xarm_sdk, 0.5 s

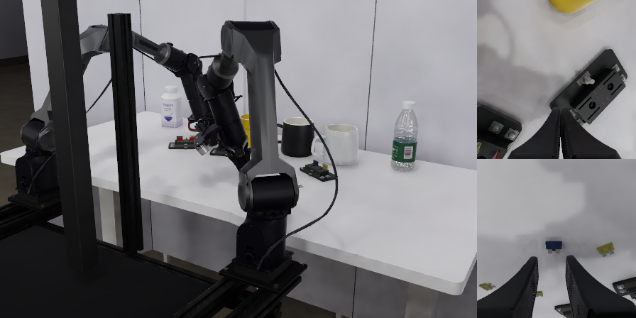R 259 -87 37, 20 -24 -95, 78 63 0, 26. L 430 130 28, 5 -34 -94, -31 -90 31, 0. Camera -826 -796 500, 79 53 -32, 56 -83 0
right.set_servo_cartesian([259.2, -86.9, 36.6, 180.0, 18.4, 129.1])
right.set_gripper_position(223)
left.set_servo_cartesian([429.6, 130.4, 28.5, 161.7, -8.4, -16.1])
left.set_gripper_position(0)

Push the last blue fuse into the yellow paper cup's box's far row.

right.set_servo_cartesian([259.1, -86.9, 35.2, 179.9, 18.5, 128.9])
right.set_gripper_position(234)
left.set_servo_cartesian([430.0, 128.7, 31.5, 161.5, -8.9, -15.9])
